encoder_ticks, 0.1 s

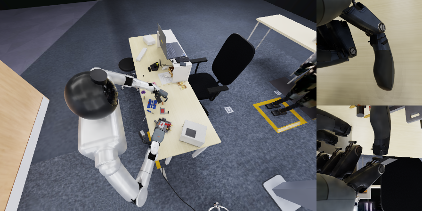R joints -14 -35 53 -109 44 6 -7, 270 -103 120, 6 44 -90, 58 72 39, 34, tips 22 90 50, 6 150 132, -22 86 78, -43 102 82, -63 120 75. L joints -44 19 -53 -42 -26 -14 -14, 480 228 35, -10 -27 -96, -95 31 1, 31, tips 20 -59 62, 15 -137 137, -18 -101 59, -38 -117 63, -56 -130 67. Camera 177 -462 1081, 19 52 -83, 94 -34 0
1889,1646,2649,806,2547,2119,1964,34,22,90,50,6,150,132,-22,86,78,-43,102,82,-63,120,75,1548,2268,1447,1565,1753,1888,1894,31,20,-59,62,15,-137,137,-18,-101,59,-38,-117,63,-56,-130,67

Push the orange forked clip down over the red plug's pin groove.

1889,1646,2649,806,2547,2119,1964,42,22,90,50,6,149,132,-22,86,78,-43,102,82,-63,120,75,1550,2264,1441,1576,1739,1913,1892,34,20,-59,63,15,-136,137,-18,-101,59,-38,-117,63,-56,-130,67
